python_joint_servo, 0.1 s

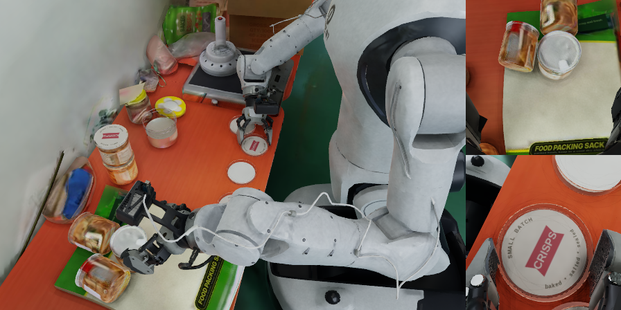R joints -72 -42 43 -89 -100 -53 -20, 261 -105 16, -9 82 -57, 98 19 11, 86. L joints 88 -75 -113 -118 58 -25 -65, 454 352 233, 79 -20 -58, -24 -97 0, 120. Camera 250 700 892, 7 -65 -76, -99 -10 0
right.servo_j([-1.259, -0.727, 0.752, -1.550, -1.750, -0.921, -0.351])
right.gripper.move(0.086)
left.servo_j([1.539, -1.317, -1.965, -2.062, 1.005, -0.431, -1.128])
left.gripper.move(0.120)

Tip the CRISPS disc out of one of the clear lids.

right.servo_j([-1.287, -0.702, 0.775, -1.608, -1.716, -0.896, -0.298])
right.gripper.move(0.079)
